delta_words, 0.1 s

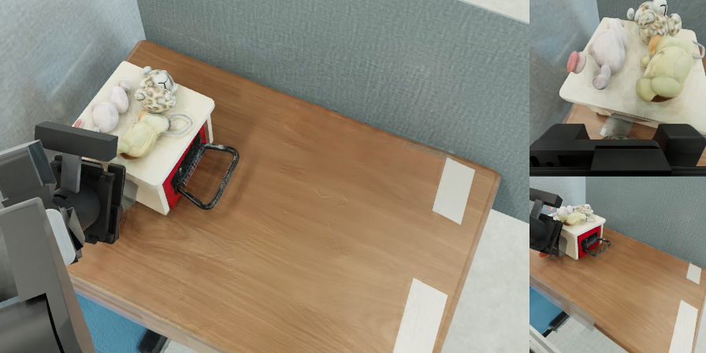R -217 830 386, 19 70 69, 97 -2 -24, 35. Camera 846, 0 88 47, 100 0 0

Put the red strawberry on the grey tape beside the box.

R right 1 up 3 away 5 tipaway 1 cw 1 close 5
